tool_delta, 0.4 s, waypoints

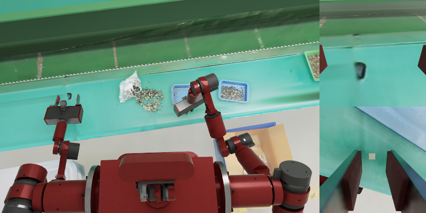R 141 1268 422, 1 100 -1, 87 0 50, 24. L -455 1209 469, -5 37 93, 100 0 5, 92. Camera 1289, 0 94 33, 100 0 0

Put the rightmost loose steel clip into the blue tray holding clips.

R503499504500500500499 L500500500
